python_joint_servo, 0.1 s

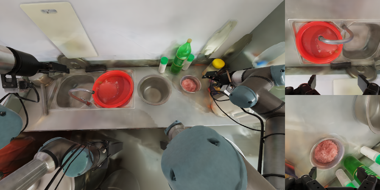R joints 36 -107 128 -120 -61 -18, 435 -455 238, 48 16 -86, 44 81 40, 88. L joints 72 -125 112 -104 -81 -16, 381 360 430, 48 0 -88, 0 100 0, 87. Camera 102 -9 776, 41 -1 -91, -2 -100 0
right.servo_j([0.631, -1.875, 2.226, -2.093, -1.067, -0.319])
right.gripper.move(0.088)
left.servo_j([1.248, -2.190, 1.951, -1.807, -1.419, -0.286])
left.gripper.move(0.087)

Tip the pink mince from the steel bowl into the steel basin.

right.servo_j([0.547, -1.658, 2.412, -2.358, -0.976, -0.053])
